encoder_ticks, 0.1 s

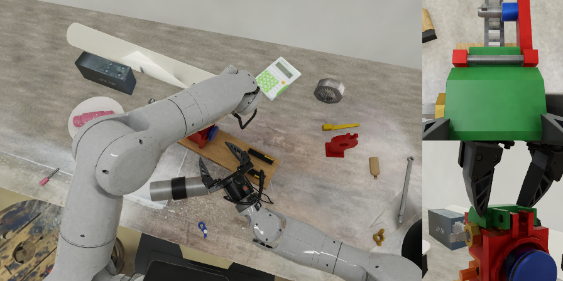R joints -31 -34 -14 -122 48 -25 -33, 403 27 136, 69 71 9, 72 -70 0, 89. L joints -40 -97 58 -69 131 -28 74, 502 110 164, 12 44 -89, 96 -27 0, 60. Camera 105 -29 965, 38 9 -92, 23 -97 0
1692,1663,1883,657,2593,1759,1672,89,1592,944,2711,1264,3533,1730,2893,60

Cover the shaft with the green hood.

1692,1663,1883,657,2593,1759,1672,90,1597,918,2719,1267,3543,1719,2896,18
